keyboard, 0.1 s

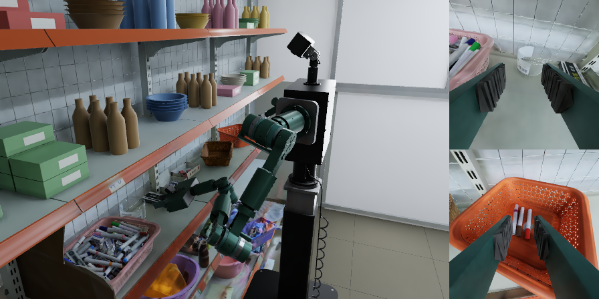R 160 646 2246, -72 58 39, 48 1 88, 28. L -262 656 1185, -85 43 30, 27 -13 95, 43. Camera 779, 0 34 94, 100 0 0

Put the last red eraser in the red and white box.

L> s4
